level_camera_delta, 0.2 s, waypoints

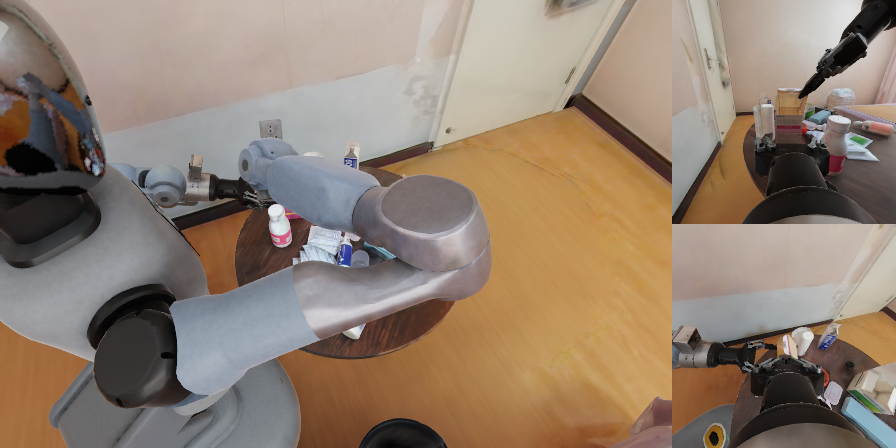R -131 700 669, -5 77 64, 100 -1 9, 0. L -146 791 695, 96 26 13, 14 0 -99, 74. Camera 870, -1 80 60, 100 1 0

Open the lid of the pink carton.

R500500500 L504501501500500500494
